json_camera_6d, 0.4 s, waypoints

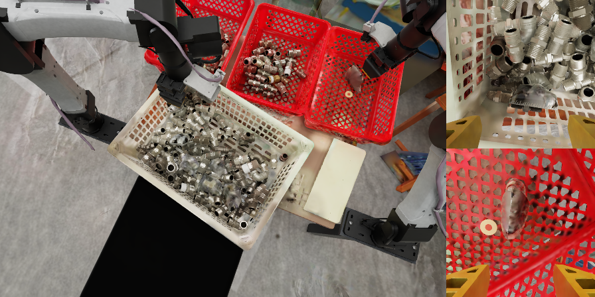R 441 -235 749, -1 18 98, 83 -55 11, 44. L -94 -150 657, 5 28 96, -43 87 -23, 59. Camera 769, 1 -27 -96
{"right": {"position": [0.441, -0.235, 0.749], "rotation": [-0.563, -0.814, 0.143, 0.826, -0.552, 0.114], "gripper": 0.044}, "left": {"position": [-0.094, -0.150, 0.657], "rotation": [0.902, 0.402, -0.161, -0.430, 0.873, -0.230], "gripper": 0.059}}

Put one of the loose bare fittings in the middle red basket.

{"right": {"position": [0.441, -0.235, 0.749], "rotation": [-0.563, -0.814, 0.143, 0.826, -0.552, 0.114], "gripper": 0.045}, "left": {"position": [-0.067, -0.003, 0.660], "rotation": [0.918, 0.367, -0.152, -0.395, 0.883, -0.254], "gripper": 0.060}}
